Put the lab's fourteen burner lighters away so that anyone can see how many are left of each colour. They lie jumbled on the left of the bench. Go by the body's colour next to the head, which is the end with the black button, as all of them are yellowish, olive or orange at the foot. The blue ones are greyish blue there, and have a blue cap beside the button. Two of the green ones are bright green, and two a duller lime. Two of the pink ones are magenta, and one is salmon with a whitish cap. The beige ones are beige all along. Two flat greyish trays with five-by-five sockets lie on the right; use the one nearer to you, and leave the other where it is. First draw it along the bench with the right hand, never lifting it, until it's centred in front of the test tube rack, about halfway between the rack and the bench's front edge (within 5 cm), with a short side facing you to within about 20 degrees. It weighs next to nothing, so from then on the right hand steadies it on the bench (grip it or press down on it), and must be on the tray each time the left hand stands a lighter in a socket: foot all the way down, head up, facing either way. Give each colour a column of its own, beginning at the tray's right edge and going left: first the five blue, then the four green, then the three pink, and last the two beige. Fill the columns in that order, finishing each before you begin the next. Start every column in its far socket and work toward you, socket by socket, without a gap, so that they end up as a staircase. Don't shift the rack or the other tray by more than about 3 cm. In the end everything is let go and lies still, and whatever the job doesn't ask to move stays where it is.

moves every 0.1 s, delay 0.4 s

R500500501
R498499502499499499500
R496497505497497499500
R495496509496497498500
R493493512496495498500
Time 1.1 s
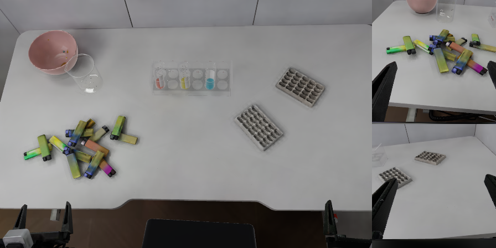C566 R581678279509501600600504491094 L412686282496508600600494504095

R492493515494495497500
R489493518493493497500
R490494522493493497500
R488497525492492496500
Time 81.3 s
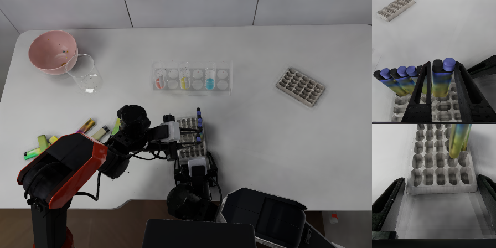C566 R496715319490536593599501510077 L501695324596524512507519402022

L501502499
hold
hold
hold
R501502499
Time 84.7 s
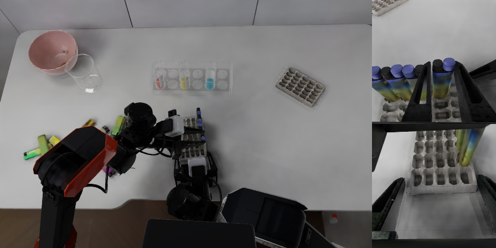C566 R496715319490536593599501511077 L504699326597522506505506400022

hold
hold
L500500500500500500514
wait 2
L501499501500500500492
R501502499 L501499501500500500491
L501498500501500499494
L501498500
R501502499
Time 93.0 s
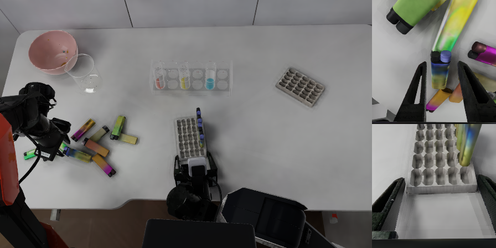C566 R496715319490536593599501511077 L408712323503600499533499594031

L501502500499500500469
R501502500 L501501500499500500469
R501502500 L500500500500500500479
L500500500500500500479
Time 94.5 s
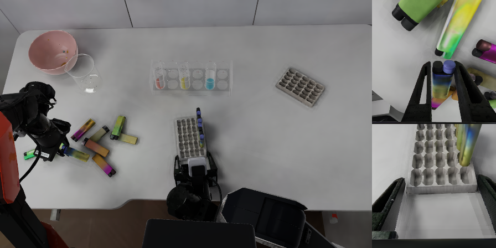C566 R496715319490536593599501511077 L409707322504600496533503594022

L500497500
L500497500
L500498500
hold
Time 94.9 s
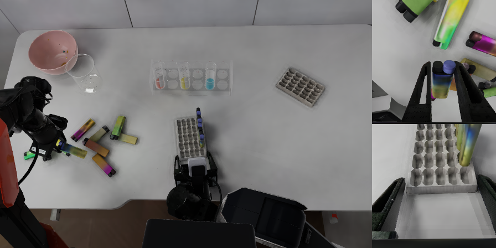C566 R496715319490536593599501511077 L408704323504600498533501594022

hold
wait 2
R501502499
hold
L504498500503504499490
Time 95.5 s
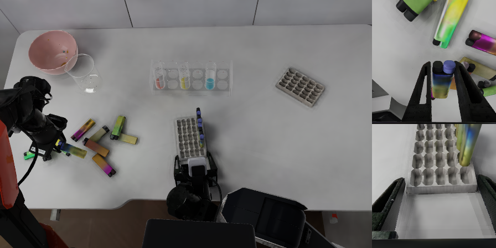C566 R496715319490536593599501511077 L409704323504600499534500594022

L508496500506508498490
R501502499 L514494499508512498490
R501502499 L517492498509514498490
R501502500 L522489498510516497490
L524488498511517497490
R501502499 L526488499511518497490
R501502499 L527488498511518497490
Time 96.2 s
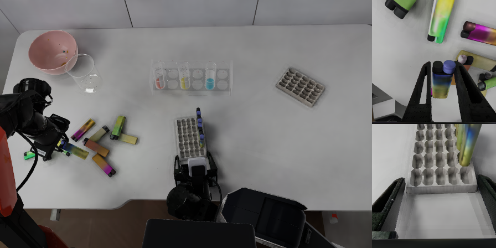C566 R496715319490536593599501511077 L413702323507599508548490587022

L527488498511517497490
L528488497512518497490
R501502499 L528488497512518497490
R501501500 L528489497512518497490
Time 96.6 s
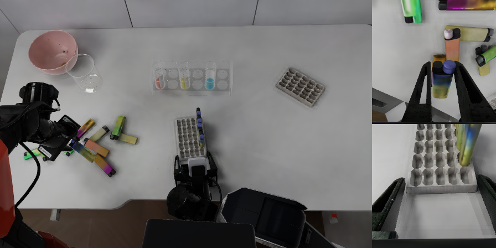C566 R496715319490536593599501511077 L421699323514597517565478573022

R501501500 L528489497512518497490
R501502499 L528490497511518497490
R501502499 L527491497512518497490
L527492497512517497490
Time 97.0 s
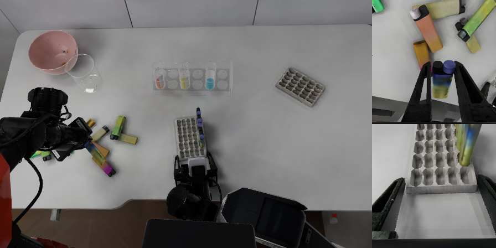C566 R496715319490536593599501511077 L431695323523593528578465552022

L526493496512517497490
L526493496512517498490
R501502500 L526495496512517498490
L526495497512517498490
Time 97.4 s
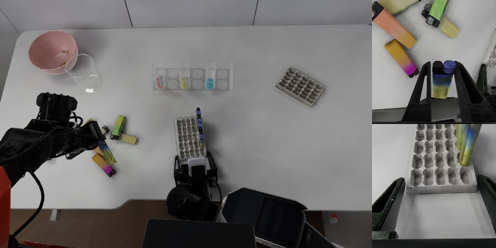C566 R496715319490536593599501511077 L440692322534587535586456526022

L525496496512517498490
L525496496512517498490
L525498496512516498490
L525498497513516498490
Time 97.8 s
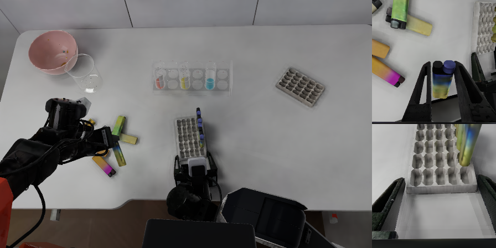C566 R496715319490536593599501511077 L450690322545579541587451498022

L525499496513516498490
R501502499 L524500496513516498490
L524501496513515498490
L524502497513515498490
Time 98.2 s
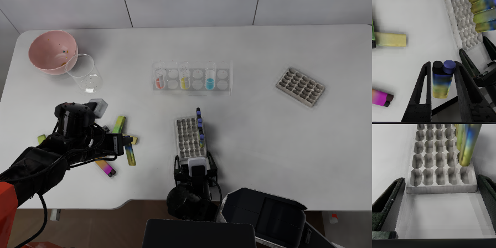C566 R496715319490536593599501511077 L459689321557570543582452469022

L524504497512515498490
L523506497512515499490
R501502500 L523507497512514499490
L523507498513514499490
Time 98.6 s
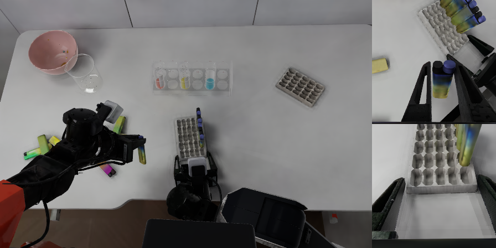C566 R496715319490536593599501511077 L467687321568558544572459444022

L523508498513514499490
L523510498512513498490
L524512499512513498490
R501502499 L524513499512514499490
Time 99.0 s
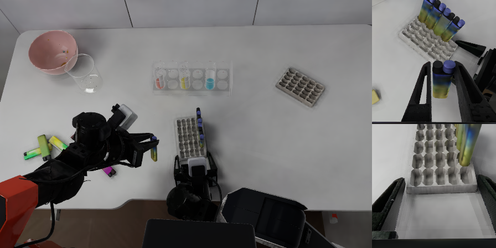C566 R496715319490536593599501511077 L477686321579546541556473421022

L524515499512514499490
L523516499512514499490
L524518497512513499490
L524518496511513498490
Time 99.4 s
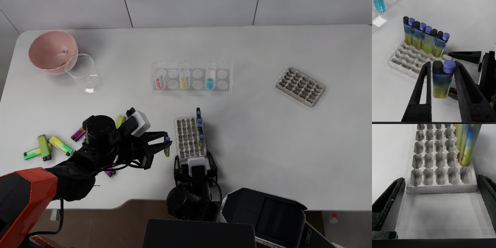C566 R496715319490536593599501511077 L484686321587536535541488410022

R501502500 L516517496505509499490
R501502499 L513516495504506500490
L514511494507506500490
L515510493507507500490
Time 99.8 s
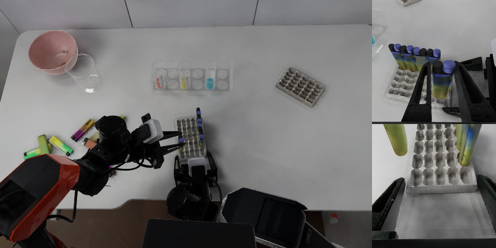C566 R496715319490536593599501511077 L494689320594525524523507403022

L512510494505506500490
L509510497502503500490
R501501500 L508510499
R501501500 L508510500
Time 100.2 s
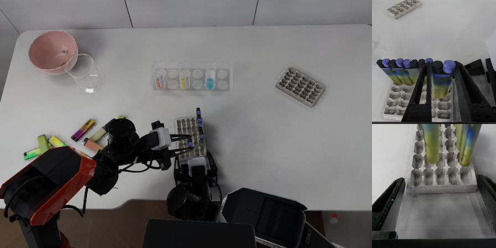C566 R496715319490536593599501511077 L498691319596522520517516403022

L508509502
L507508502
L505506501
L503505500
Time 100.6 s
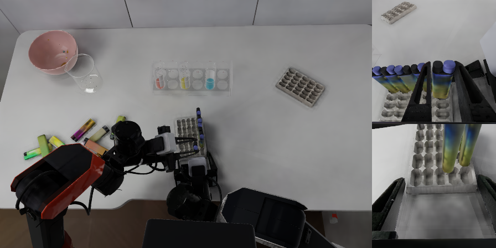C566 R496715319490536593599501511077 L500693318596521518514518403022

L502503500
L502502500
L501502500
L501502500
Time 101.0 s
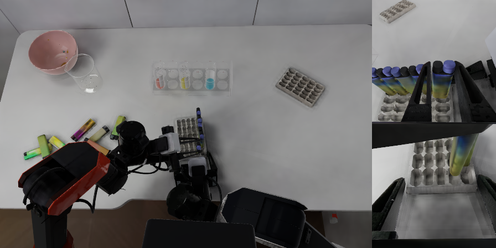C566 R496715319490536593599501511077 L502694318596521518514518403022

hold
hold
R501502499
hold
hold
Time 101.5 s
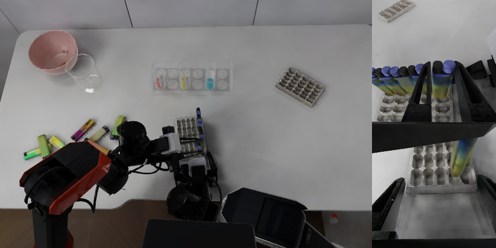C566 R496715319490536593599501511077 L502695318596521518514518403022

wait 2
L505503501499501501490
L509506503499503502490
L507506502499502502490
L503506501
L501506500
L500506500500499501490
